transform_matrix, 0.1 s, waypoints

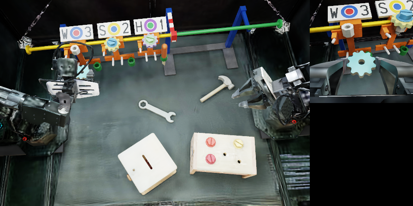R -20 -243 261, -8 78 -62, -43 -59 -68, 37. L 115 249 262, 88 -7 -47, -9 -100 -2, 50. Camera -309 23 1003, 37 -1 -93, -6 -100 -2
right matrix: 0.898 -0.433 -0.082 -0.020 -0.213 -0.588 0.781 -0.243 -0.386 -0.683 -0.620 0.261; gripper: 0.037
left matrix: 0.469 -0.093 0.878 0.115 -0.065 -0.995 -0.070 0.249 0.881 -0.024 -0.473 0.262; gripper: 0.050

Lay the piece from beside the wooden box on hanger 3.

right matrix: 0.899 -0.431 -0.084 -0.021 -0.214 -0.596 0.774 -0.241 -0.383 -0.677 -0.628 0.260; gripper: 0.038
left matrix: 0.456 -0.074 0.887 0.175 -0.023 -0.997 -0.071 0.261 0.890 0.011 -0.456 0.329; gripper: 0.010
